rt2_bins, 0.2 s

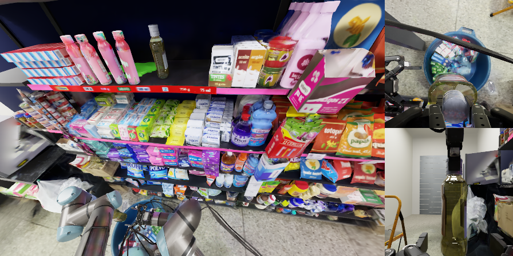R 178 508 804, -7 100 0, 100 7 0, 87. L 168 583 923, 0 0 -100, -7 100 0, 34. Camera 80 -16 1773, 69 16 -70, 15 -99 -8

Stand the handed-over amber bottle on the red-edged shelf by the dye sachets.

0 127 137 128 128 128 128 0 128 128 128 128 128 128 255
